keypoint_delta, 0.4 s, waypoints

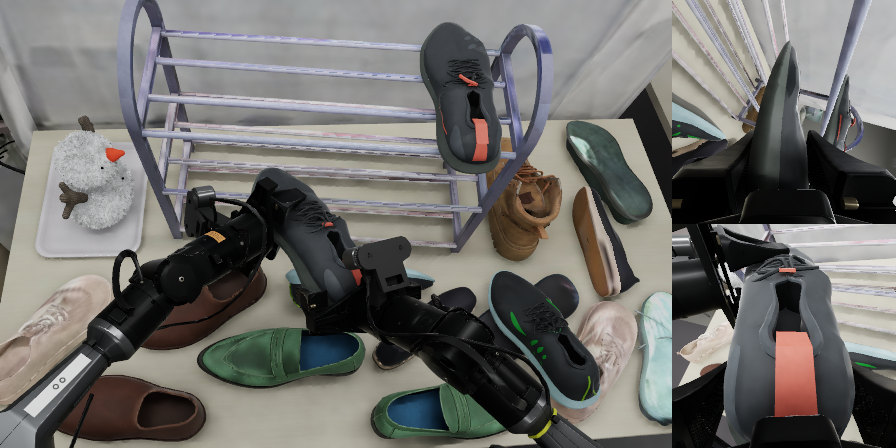R 61 712 253, -49 69 54, 87 32 38, 94. L -4 718 371, 64 40 66, 17 -91 38, 46. Camera 1046, 8 90 44, 100 -9 0

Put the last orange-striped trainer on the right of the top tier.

R500499500534509519463485485 L500499499504480509498521491
